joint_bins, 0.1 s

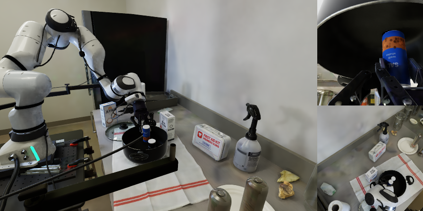R joints 65 42 -58 -133 -13 148 113, 509 -73 121, 1 -65 -76, 100 1 0, 38. Camera 258 -797 564, 38 85 -36, 91 -41 0

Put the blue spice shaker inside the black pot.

127 130 130 128 128 130 128 1
